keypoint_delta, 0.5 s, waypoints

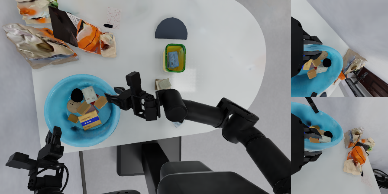R -58 724 -4, -72 65 25, 68 57 46, 48. L -299 724 -167, -14 69 71, 77 -38 52, 24. Camera 837, 13 99 -3, 99 -13 0

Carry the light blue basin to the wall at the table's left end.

R555440521511513523529507522 L500501494476511486514492510
